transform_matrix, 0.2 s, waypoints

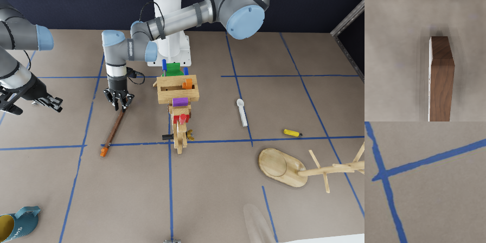R 485 -440 151, 1 -1 -100, -31 -95 0, 0. L 433 -238 50, 45 -15 -88, 31 95 -1, 32. Camera 807 5 703, -41 7 -91, 6 100 5
right matrix: 0.950 -0.312 0.012 0.485 -0.312 -0.950 -0.007 -0.440 0.013 0.003 -1.000 0.151; gripper: 0.000
left matrix: -0.839 0.309 0.448 0.433 0.268 0.951 -0.154 -0.238 -0.473 -0.009 -0.881 0.050; gripper: 0.032

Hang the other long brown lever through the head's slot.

right matrix: 0.950 -0.312 0.012 0.485 -0.312 -0.950 -0.006 -0.440 0.014 0.002 -1.000 0.151
left matrix: -0.840 0.308 0.447 0.431 0.269 0.951 -0.151 -0.235 -0.472 -0.006 -0.882 0.044
